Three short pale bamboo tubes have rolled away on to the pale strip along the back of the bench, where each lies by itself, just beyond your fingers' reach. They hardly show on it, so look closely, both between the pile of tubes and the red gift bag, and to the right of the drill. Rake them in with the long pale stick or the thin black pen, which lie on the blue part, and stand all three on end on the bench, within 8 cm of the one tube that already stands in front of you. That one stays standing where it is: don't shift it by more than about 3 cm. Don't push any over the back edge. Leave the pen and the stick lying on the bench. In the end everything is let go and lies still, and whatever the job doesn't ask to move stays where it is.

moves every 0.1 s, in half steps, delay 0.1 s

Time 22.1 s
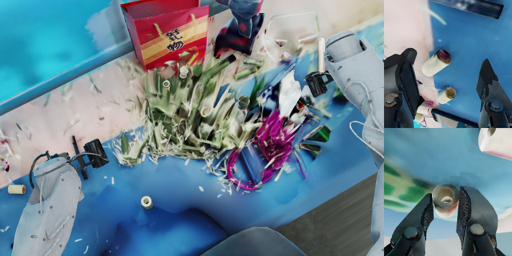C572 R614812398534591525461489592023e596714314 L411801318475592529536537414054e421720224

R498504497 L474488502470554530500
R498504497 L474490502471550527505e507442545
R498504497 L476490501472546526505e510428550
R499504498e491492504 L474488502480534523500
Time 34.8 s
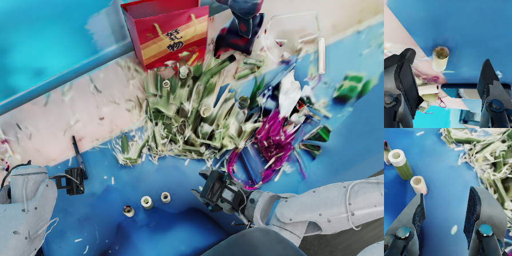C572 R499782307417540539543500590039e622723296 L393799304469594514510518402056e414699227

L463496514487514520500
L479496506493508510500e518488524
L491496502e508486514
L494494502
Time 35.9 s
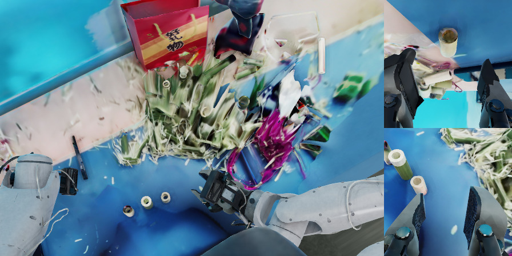C572 R499782307417540539543500590039e622723296 L387799306459591510500511401055e421699235

L467552500498498501490
L472548499497498502493
L478540501498500501491
L480536500500500503494
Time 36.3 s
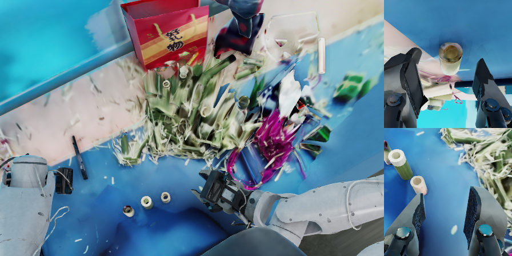C572 R499782307417540539543500590039e622723296 L382808308460591510502511401045e426706239

L487522500500500503460
L496510498498500501460
L497500500498500501471
L496500498498500501478
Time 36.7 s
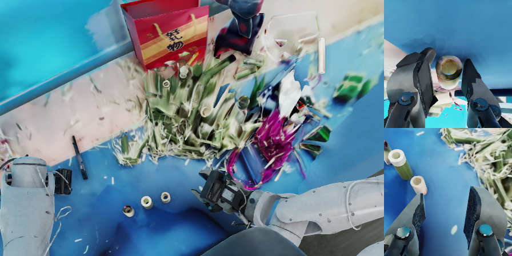C572 R499782307417540539543500590039e622723296 L380812308459591510502511401023e431711241

L499502498500502500478
L498502497500500500478
L498500497
hold
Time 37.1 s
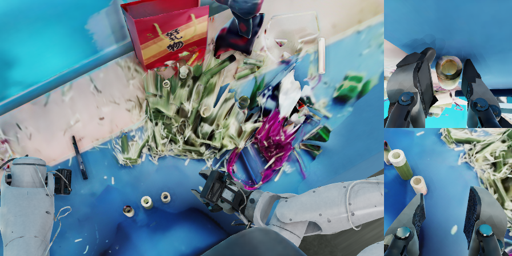C572 R499782307417540539543500590039e622723296 L380812308459591510501511401023e431711241

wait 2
L500478497
L503456498
L519452498507494492490
L536464495512490486490
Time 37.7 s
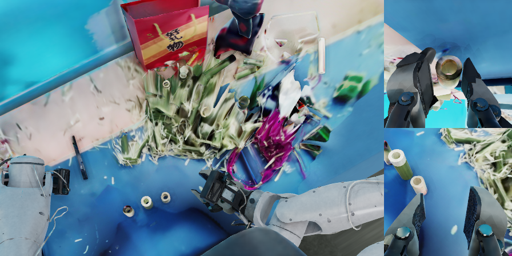C572 R499782307417540539543500590039e622723296 L380807307459591509503511401023e426706238

L568478483521482474490
L587480479527476467490
L608480470534470459490e435468411
L620476469539466455490e443480402
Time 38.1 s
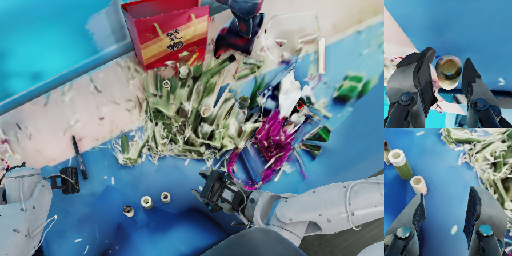C572 R499782307417540539543500590039e622723296 L394802304474595520521525406023e414700225

L624476461535464453490
L625478460536464452490
L627480458536464452490
L627482456536466452490
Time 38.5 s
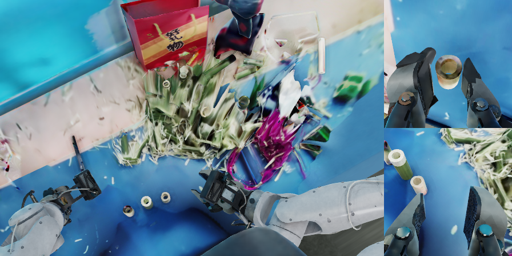C572 R499782307417540539543500590039e622723296 L418797298496590542555537425023e405698206

L627482458536466452490
L627482456535466453490e504542419
L629482454535464453490e509550430
L629484454535464453490
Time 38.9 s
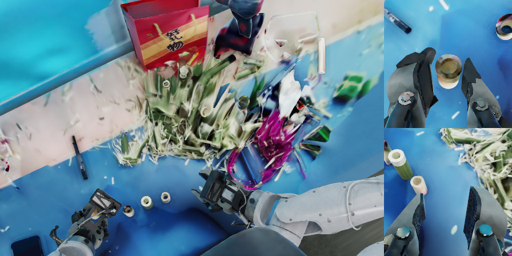C572 R499782307417540539543500590039e622723296 L442792291509573567583532454023e404705190

L617494459532470456490
L605502465527474459490
L583524484523476465490
L572544498523478467490
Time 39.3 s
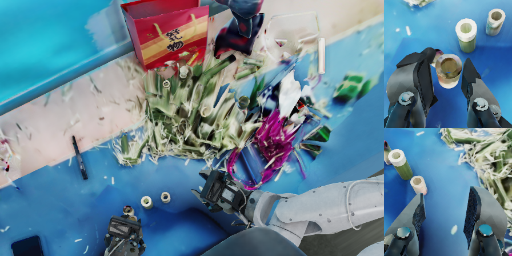C572 R499782307417540539543500590039e622723296 L463790286511552585597514480023e408716184

L544548504515482476490
L531540501508486484490
L512518503505492494490e524534489
L506510501e512516489
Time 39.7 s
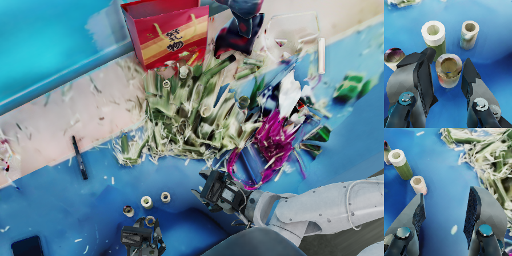C572 R499782307417540539543500590039e622723296 L472797287508541591600500491023e415729185

hold
hold
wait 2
L500518500
L500536500
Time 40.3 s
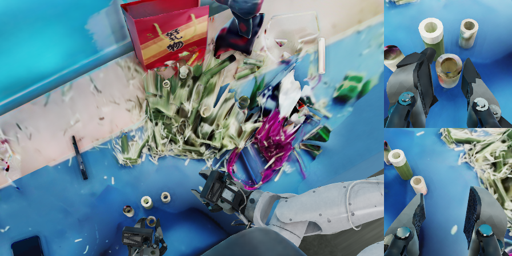C572 R499782307417540539543500590039e622723296 L472798287507541591600500492023e416731184

L499538498
L499532498
L499524498
L499520498
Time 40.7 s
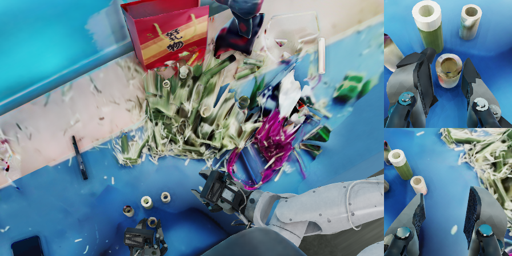C572 R499782307417540539543500590039e622723296 L472804287507540591600500492023e418734184

L500510500499500498518
L500504500499500498518
L498502501500500500515
hold
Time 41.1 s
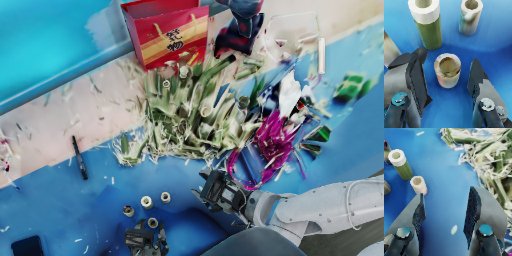C572 R499782307417540539543500590039e622723296 L472806287508541591600500491038e419734185

hold
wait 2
L498482484
L497464467
L487444457
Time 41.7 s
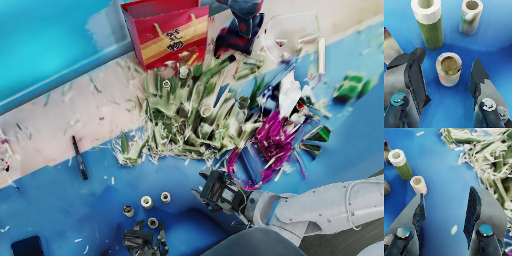C572 R499782307417540539543500590039e622723296 L472804285508541591600500492039e418732183

L480434457
L463418465
L453408471
L458424482e480438447
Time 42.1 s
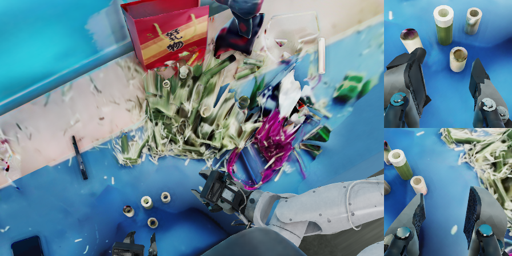C572 R499782307417540539543500590039e622723296 L467790277508541591600499491039e412722175

L467444487e490456457
L486472491
L495490496
hold
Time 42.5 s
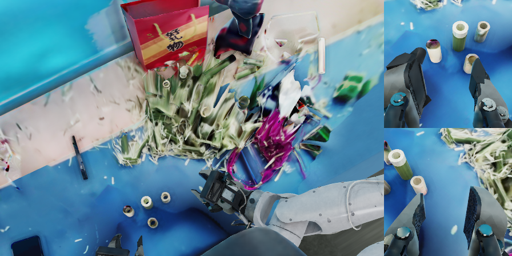C572 R499782307417540539543500590039e622723296 L461781275508540591600500492039e409714168

hold
hold
hold
hold
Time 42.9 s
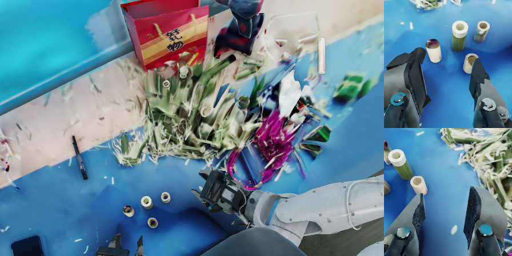C572 R499782307417540539543500590039e622723296 L461781275508541591600500492039e409714168

hold
hold
hold
hold
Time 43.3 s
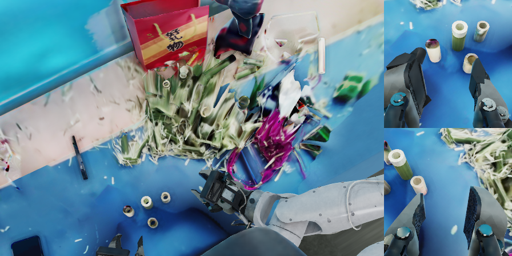C572 R499782307417540539543500590039e622723296 L461781275508541591600500492039e409714168

hold
hold
hold
hold
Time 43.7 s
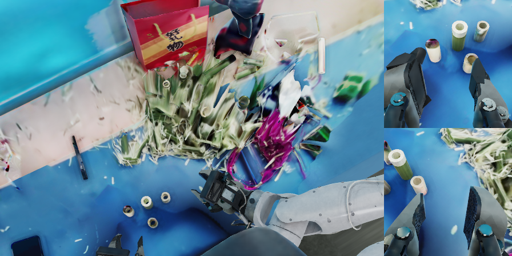C572 R499782307417540539543500590039e622723296 L461781275508541591600500492039e409714168

done
